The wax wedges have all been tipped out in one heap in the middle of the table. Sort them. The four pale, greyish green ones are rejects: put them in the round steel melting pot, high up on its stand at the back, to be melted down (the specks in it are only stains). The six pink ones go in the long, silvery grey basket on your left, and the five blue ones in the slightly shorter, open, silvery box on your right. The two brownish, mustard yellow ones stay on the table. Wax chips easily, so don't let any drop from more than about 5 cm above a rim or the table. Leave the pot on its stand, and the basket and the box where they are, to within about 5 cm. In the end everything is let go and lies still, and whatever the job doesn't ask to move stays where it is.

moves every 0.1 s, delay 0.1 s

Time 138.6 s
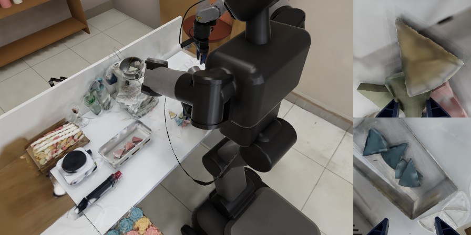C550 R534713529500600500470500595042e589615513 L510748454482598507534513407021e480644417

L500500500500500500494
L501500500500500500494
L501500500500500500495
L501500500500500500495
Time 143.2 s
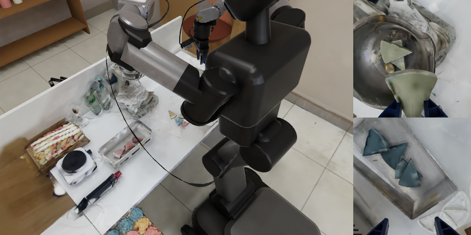C550 R534713529500600500470500595042e589615513 L454671478487597521599513501019e465594400

L488509504500497499500
L488509505500497499500
L489510505500496500500
L489510505501497500500
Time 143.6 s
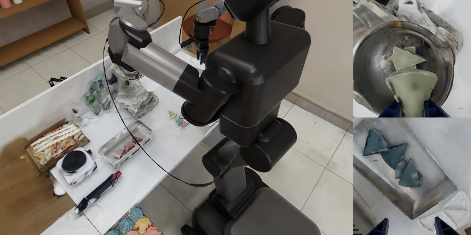C550 R534713529500600500470500595042e589615513 L449674480486597521599513506019e465597402

L490508504501498500500
L492510502
L495514502
L495516501
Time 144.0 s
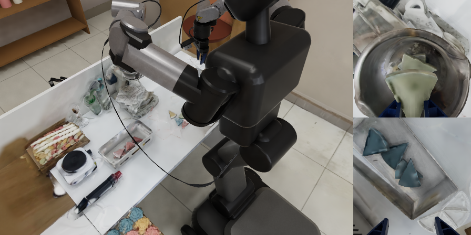C550 R534713529500600500470500595042e589615513 L446678481486597522599513508019e465600403

L495516501
L497512501
L499506500499500500514
L499502500499500500511
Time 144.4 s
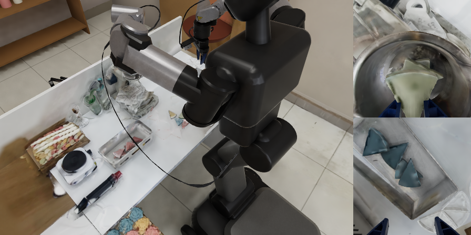C550 R534713529500600500470500595042e589615513 L445682482486597522599513508023e465602404

L499501500500500500506
hold
hold
hold
